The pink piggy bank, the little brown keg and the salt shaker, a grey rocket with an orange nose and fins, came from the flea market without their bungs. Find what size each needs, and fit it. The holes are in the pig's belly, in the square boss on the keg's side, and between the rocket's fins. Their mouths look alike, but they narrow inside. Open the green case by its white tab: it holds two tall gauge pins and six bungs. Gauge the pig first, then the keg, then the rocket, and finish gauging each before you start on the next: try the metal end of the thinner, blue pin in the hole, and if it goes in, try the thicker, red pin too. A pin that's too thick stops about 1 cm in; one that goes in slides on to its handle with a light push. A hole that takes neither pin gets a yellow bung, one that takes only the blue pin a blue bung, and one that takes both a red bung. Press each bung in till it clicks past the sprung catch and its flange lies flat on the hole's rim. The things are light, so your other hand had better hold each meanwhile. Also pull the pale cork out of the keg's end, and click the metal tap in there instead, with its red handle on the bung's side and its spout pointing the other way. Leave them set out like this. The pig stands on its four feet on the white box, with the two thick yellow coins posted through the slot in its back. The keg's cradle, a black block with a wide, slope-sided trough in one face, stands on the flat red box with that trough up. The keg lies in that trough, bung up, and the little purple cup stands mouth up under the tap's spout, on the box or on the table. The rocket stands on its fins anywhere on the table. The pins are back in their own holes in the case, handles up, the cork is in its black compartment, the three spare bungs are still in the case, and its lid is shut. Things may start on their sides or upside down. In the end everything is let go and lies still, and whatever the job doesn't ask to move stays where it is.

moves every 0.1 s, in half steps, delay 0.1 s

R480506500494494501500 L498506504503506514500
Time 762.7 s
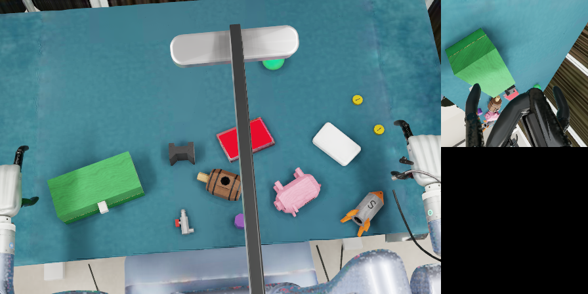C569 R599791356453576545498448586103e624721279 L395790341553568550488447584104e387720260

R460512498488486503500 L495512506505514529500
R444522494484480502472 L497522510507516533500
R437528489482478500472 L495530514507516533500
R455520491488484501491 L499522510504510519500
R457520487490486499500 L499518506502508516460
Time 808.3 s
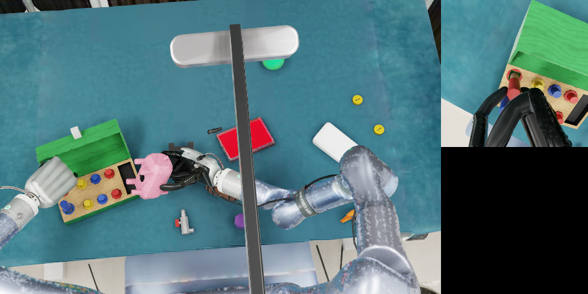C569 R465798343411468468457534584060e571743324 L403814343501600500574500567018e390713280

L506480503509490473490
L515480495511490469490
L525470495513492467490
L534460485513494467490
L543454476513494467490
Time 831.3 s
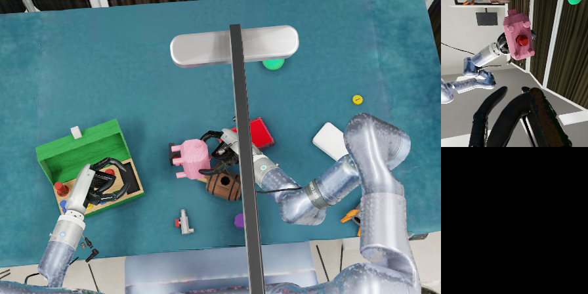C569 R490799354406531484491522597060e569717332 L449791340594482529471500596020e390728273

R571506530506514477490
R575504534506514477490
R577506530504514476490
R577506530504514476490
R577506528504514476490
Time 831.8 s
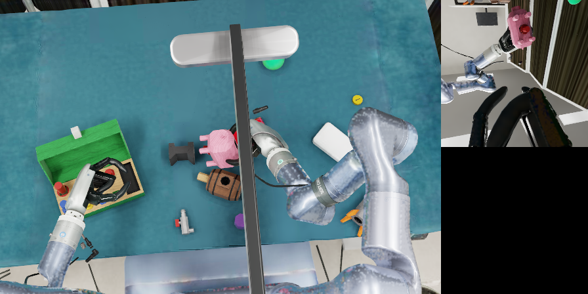C569 R507800360413550495505518598060e569711332 L449791340594482529471500596020e390728273

R550502519504510484490
R550504517502510484490
R564506519500512480490
R580506526501516476490
R550504517501510486490
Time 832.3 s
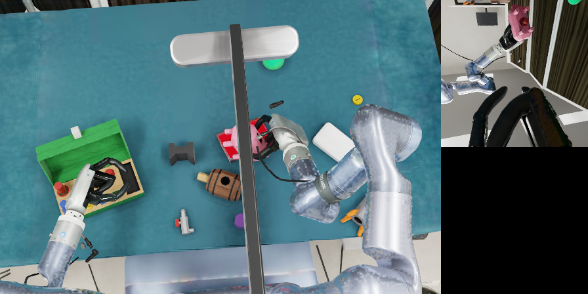C569 R522802365423564503516514598060e569706332 L449791340594482529471500596020e390728273

R549504513499510486490
R567506515498512478490
R576506520499514476490
R574504520499514476490
R579506518497516474490
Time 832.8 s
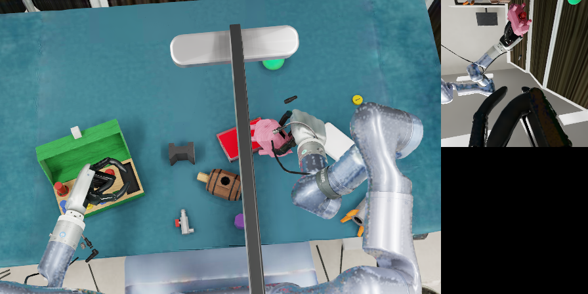C569 R536803368436577508526512596060e568703331 L449791340594482529471500596020e390728273

R567504515496514477490
R567504515495514475490
R573506516493516471490
R557502512496514479490
R555504508494512477490
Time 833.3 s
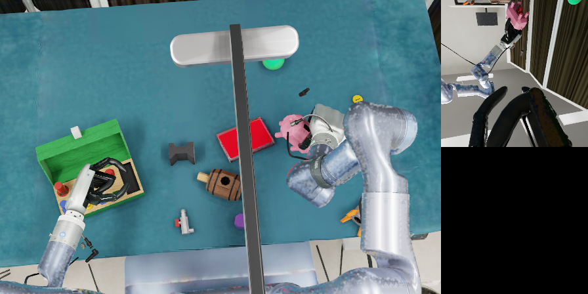C569 R552805371456589510538508592060e565699331 L449791340594482529471500596020e390728273

R567508509489514469490
R547504509494512479490
R538502506494510481490
R548504505491510473490
R540502506494510479490
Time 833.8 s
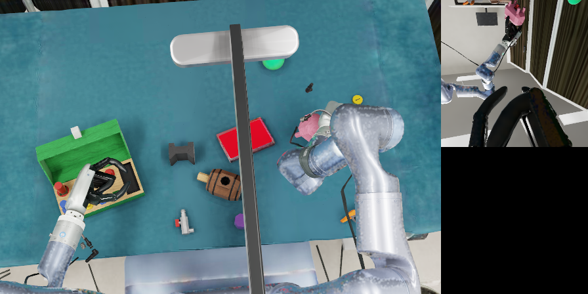C569 R563806373478597505546506589060e560700331 L449791340594482529471500596020e390728273

R532504503492510481490
R534502504492510479490
R530500505494508481490
R522500502495506487490
R518500502495506485490
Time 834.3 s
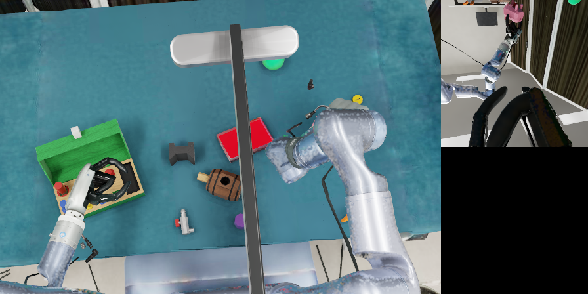C569 R570807374495600499551503586060e554704332 L449791340594482529471500596021e390728273

R520502502494506481490
R520502502494506481490
R520500502494506483490
R518500502490508477490
R516502502487508469490
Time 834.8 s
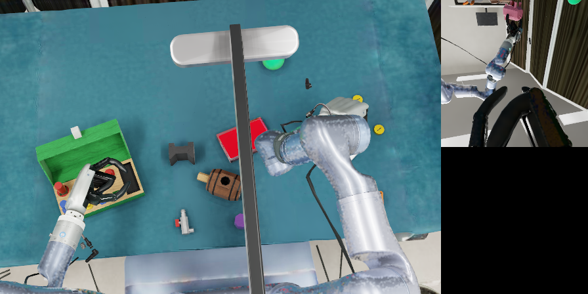C569 R574808374512599492554501584060e549709331 L449791340594482529471500596021e390728273

R508502499494506481490
R504502498500504496490
R508496501
R506498501
R506498501
R506498501
R506498501
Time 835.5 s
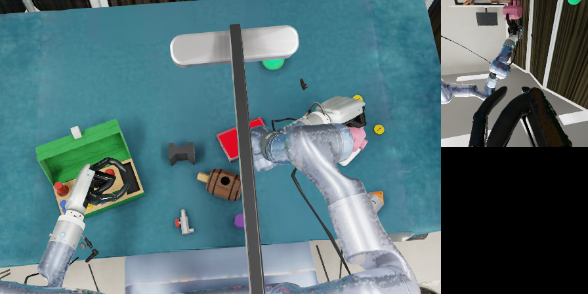C569 R575808374522597487556498583060e544715331 L449791340594482529471500596021e390728273

hold
hold
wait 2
R500508500
R500518500
R500524498
